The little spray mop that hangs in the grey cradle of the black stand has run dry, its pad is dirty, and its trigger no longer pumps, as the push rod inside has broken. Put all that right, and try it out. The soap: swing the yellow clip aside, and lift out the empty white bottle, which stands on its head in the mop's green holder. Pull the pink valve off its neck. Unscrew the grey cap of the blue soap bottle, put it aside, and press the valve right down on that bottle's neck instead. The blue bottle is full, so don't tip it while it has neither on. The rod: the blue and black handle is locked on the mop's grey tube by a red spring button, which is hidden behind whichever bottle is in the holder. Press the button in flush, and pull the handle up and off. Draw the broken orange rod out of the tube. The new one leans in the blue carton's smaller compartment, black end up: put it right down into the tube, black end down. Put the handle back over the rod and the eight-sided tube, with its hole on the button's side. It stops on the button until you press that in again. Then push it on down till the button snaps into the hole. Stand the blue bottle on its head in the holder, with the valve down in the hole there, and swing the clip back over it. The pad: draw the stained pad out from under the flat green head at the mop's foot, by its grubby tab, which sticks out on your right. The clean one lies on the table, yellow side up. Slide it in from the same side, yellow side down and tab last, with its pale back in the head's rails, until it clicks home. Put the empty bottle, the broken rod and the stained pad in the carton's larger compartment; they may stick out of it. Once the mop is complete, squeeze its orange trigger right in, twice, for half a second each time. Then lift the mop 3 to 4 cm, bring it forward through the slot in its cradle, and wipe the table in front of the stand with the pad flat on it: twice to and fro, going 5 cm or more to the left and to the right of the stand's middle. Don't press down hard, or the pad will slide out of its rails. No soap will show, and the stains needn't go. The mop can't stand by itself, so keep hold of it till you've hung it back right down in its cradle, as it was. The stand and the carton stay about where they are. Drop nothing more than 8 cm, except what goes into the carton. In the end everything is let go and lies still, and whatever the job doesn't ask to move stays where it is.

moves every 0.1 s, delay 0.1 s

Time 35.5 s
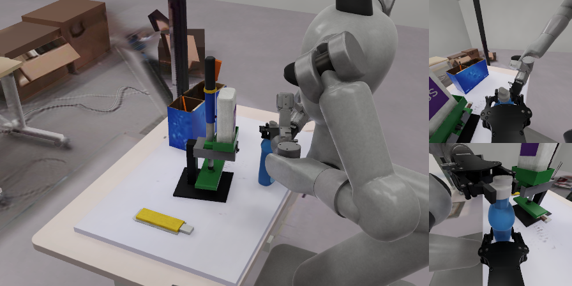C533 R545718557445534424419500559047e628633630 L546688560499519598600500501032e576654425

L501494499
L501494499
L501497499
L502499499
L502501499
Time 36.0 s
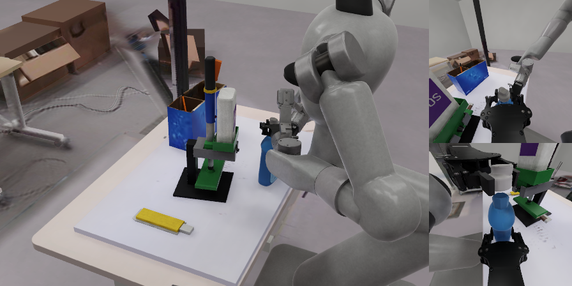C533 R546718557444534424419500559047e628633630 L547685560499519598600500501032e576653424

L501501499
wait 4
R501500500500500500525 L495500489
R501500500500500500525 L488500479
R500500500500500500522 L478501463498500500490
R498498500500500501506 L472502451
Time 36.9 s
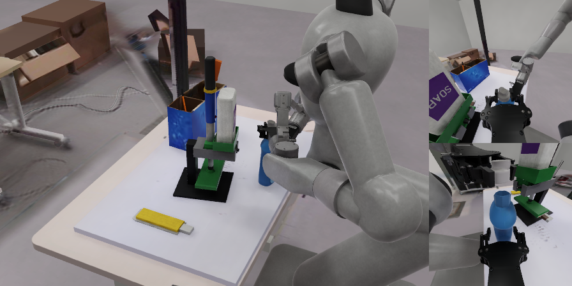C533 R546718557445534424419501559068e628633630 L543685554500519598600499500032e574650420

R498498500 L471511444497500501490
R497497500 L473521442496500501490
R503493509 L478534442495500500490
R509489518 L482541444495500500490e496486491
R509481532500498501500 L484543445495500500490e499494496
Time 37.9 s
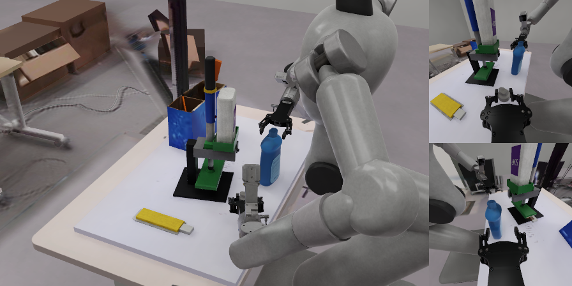C533 R545703575458531415411504546070e627624634 L519712500500528596600499500032e562636407

R443453496494489510496 L470532449493500501490
R443457478493490511500 L471533454492500501490e485516509
R450459467495489506500 L482531472495500500490e490520513
R453460467498489502500 L489528488
R464463475498492502500 L497524498
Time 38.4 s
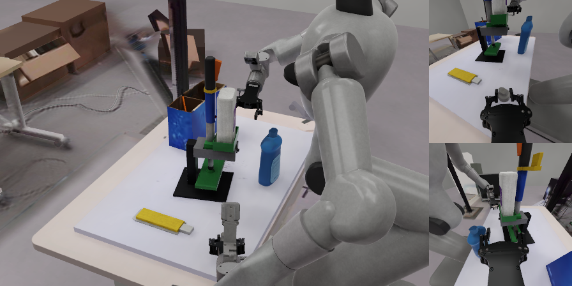C533 R522684570474520406404500527067e611633634 L507727479501537593600500499032e555642411

R473469482497496501500 L498521500
R486484492 L499512501
R493491497 L500504501
R496496501
R497496500
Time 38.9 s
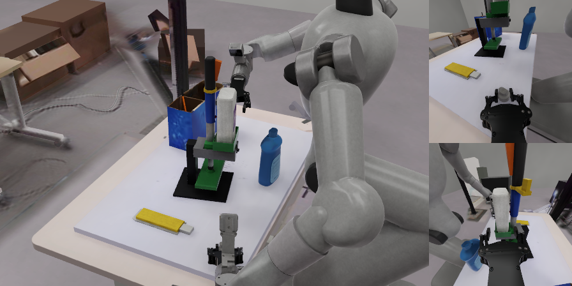C533 R513676564479518404402502521067e602635633 L507734478500537593600500500032e553648415

R497496500
R497496500
R497496500
R497496500
R497496501
R497496501
R497496500
R497496500
R497496500
R497496500
R497496500
R498496500
R499498500
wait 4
R497502489 L500500500499500500528
R494504477499500501500 L500500500499500500528
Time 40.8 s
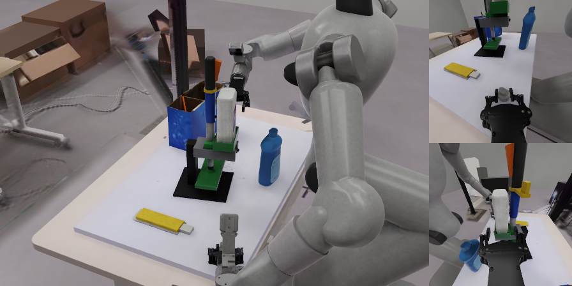C533 R512675563479518404402500522067e601635633 L507734478501537593600500500033e553648415

R496505473 L499500500500500500525
R498505476 L498500499500500500508
R499504479 L498500499
R499504479
R500503487 L499488498e497486489
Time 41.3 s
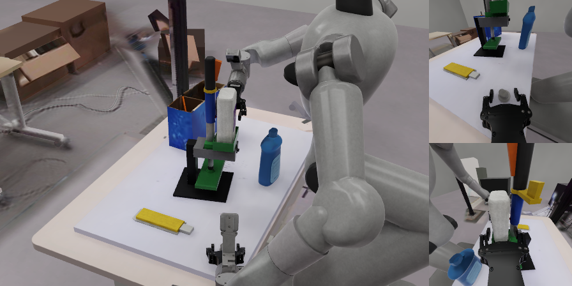C533 R509677553478517404402499522067e598638631 L507734479501538593600500499059e553647414

R502502494e495497501 L499476497e499475481
R502502499e497495502 L502472495
L502472496
R500500500501499500460 L501483497
R501501500501499499460 L501494499
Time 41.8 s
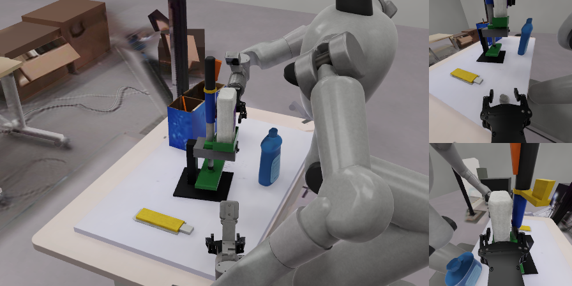C533 R509677550479516404402499521061e597638631 L507723477501537593600500499059e553638408

R501501500500500499460
R501501500500500500460
R501501500500500500460 L498499500
R501501500500500500460 L498499500
hold
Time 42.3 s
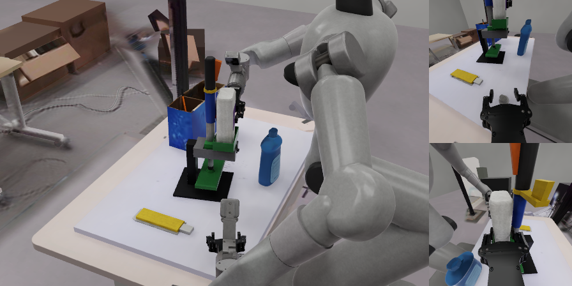C533 R509677550479517404402499521048e597637631 L507722477501538593600499499059e553637407

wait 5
R501490499
R501480499
R502464500
R504455500
R507458499 L502494508502501504500
R506466500 L504487517503502507500
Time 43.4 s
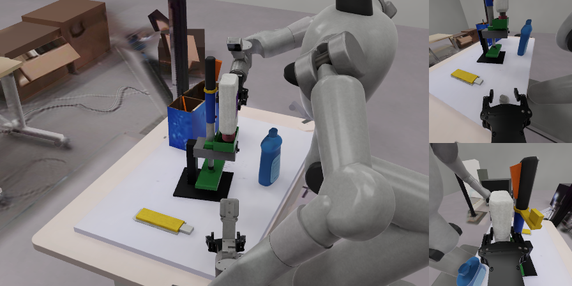C533 R511664550479517404402501521048e601632634 L507722478500537593600501499059e554636407

R514478502497502496490 L510477532505505512500
R521486503493504491490 L514469542507507517500
R532496508489506482490 L518466550510508521500
R538499512486508476490 L520467552510509523500
R536507516486509473490 L521472552511511524500
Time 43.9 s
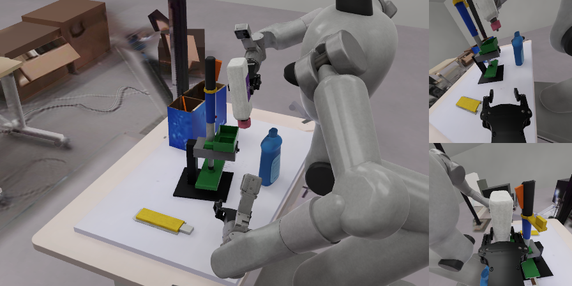C533 R522655551475508403406521526048e611626637 L513710496502527596595530489059e560638408

R531512518486509471490 L520475550511512526500e527533528
R524515518486510471490 L518481544511512526500e523536533
R520516518487511472490 L516484539512512525500
R512517515487513473490 L511486530514512524500
R506517513487514473490 L507487523516512524500
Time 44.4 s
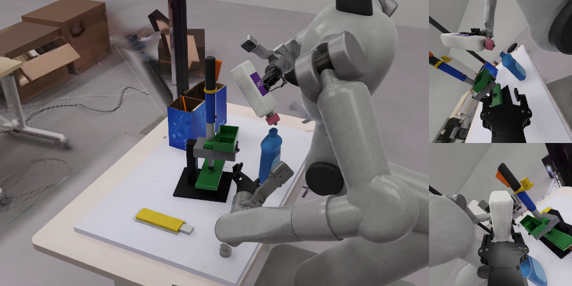C533 R534661560458499409434569529048e626617637 L524700518515512598569570481059e569651419

R498514509487513473490 L509481513517516525500e435490484
R491511507487513473490 L509471510521518527500e433490490
R486506504487512473490 L509457513524521529500e439495499
R484504502488510474490 L509446517525523531500e443498505
R486500500491507481490 L511440526524524532500e446500511
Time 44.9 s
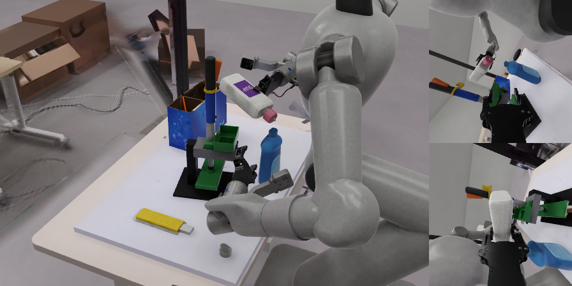C533 R529667564437504422484597519048e630613636 L525691525531496595539592492059e551651418

R488497500493505487490 L512440533520523530500e449501515
R493496500496502494490 L508458528512515520500
R497496500 L506475519507509513500
R498497500 L503487510504504506500e485498505
R499497500 L501495504e490496500
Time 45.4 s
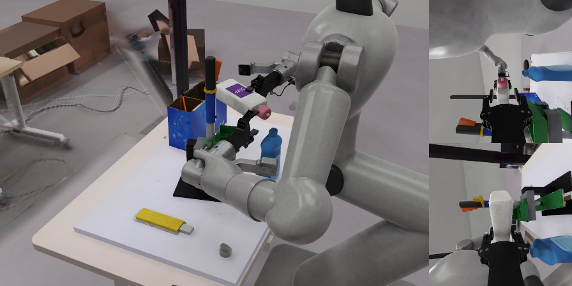C533 R526668565434509426501599511048e630612636 L530670537558489581503599511059e533651424

R499497500 L501502500
R499497500 L501502501
R498497500
R498497500
R499497500
R499497499
R499497499
R499497499
R499497500
R499497500
R499497500
R498497500
R499497500
R499498500
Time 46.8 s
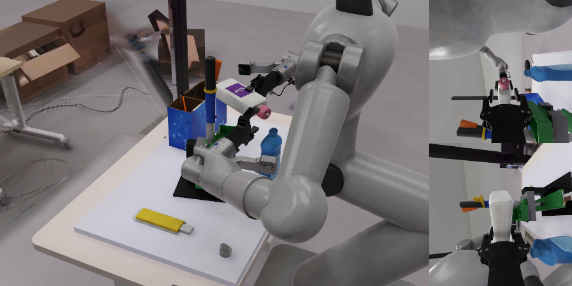C533 R526667565434509426501599511048e630612636 L530669537559489580502599511059e531650424

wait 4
L507500508
L512500515
L514496517e494501504
L512497514e489495501
L507499505
